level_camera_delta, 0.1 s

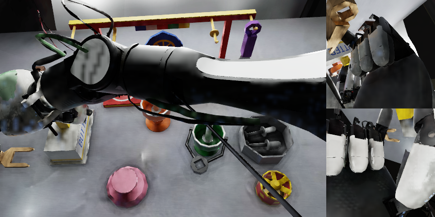R -207 410 273, 0 100 1, 100 0 2, 36, tips 43 104 69, 46 43 74, 27 74 5, 40 74 -9, 51 73 -27. L -333 450 208, 71 70 2, -2 -1 100, 17, tips 36 -94 68, 35 -50 69, 12 -75 5, 24 -76 -10, 38 -78 -26. Camera 491, -4 82 56, 100 5 0

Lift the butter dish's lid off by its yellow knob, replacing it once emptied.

R500512498499500500502t500499500i500501500 L500500500500500500483t500500500i500500500
